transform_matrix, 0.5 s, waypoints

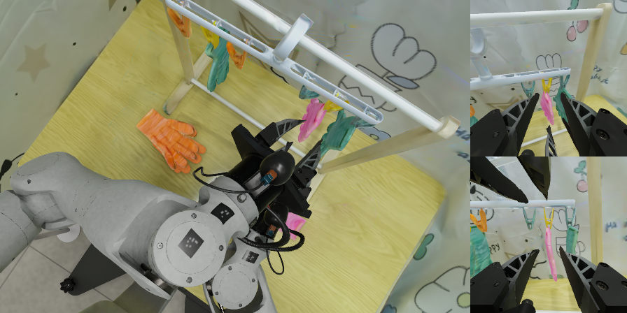R 500 -95 246, 100 10 2, 10 -98 -16, 43. L 512 -82 341, 89 -22 -40, -26 -96 -6, 44. Camera 373 -38 800, 9 6 -99, 56 -83 0
right matrix: -0.004 0.100 0.995 0.500 -0.164 -0.982 0.098 -0.095 0.987 -0.162 0.020 0.246; gripper: 0.043
left matrix: 0.371 -0.262 0.891 0.512 -0.158 -0.963 -0.218 -0.082 0.915 -0.060 -0.399 0.341; gripper: 0.044

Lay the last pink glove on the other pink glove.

right matrix: -0.005 0.092 0.996 0.581 -0.132 -0.987 0.090 -0.087 0.991 -0.131 0.017 0.247; gripper: 0.044
left matrix: 0.370 -0.265 0.891 0.511 -0.162 -0.962 -0.219 -0.083 0.915 -0.064 -0.399 0.341; gripper: 0.043
